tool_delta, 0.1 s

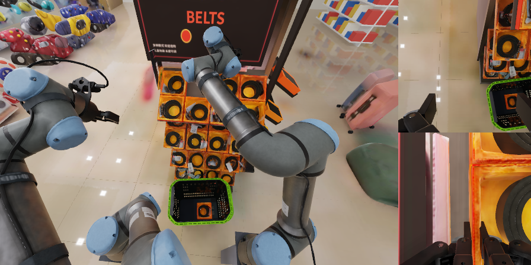R 161 464 815, 35 79 50, -8 56 -82, 10. L -374 471 449, 3 88 48, 100 2 -9, 88. Camera 1777, 1 77 64, 100 -1 0

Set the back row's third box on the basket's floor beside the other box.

R509499469500500500490
